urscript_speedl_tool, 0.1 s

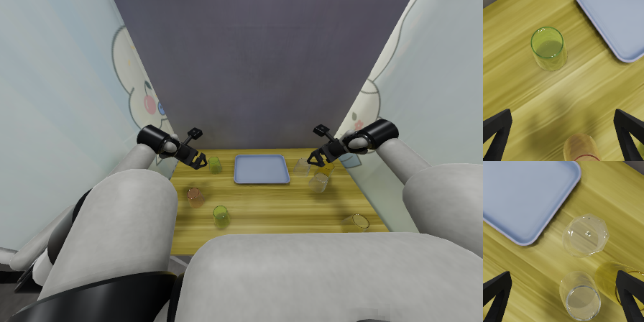R 316 440 444, -29 85 44, 82 -1 57, 89. L -204 442 441, 30 85 43, 82 0 -57, 89. Base. Camera 626, -2 72 70, 100 2 0

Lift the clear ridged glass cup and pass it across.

speedl(in_tool([0.000, 0.000, 0.000, 0.00, 0.00, 0.00]), a=5) # right
rq_move(2) # right
speedl(in_tool([0.000, 0.000, 0.000, 0.01, 0.02, 0.01]), a=5) # left
rq_move(2) # left
set_base([0.050, 0.000, 0.00])
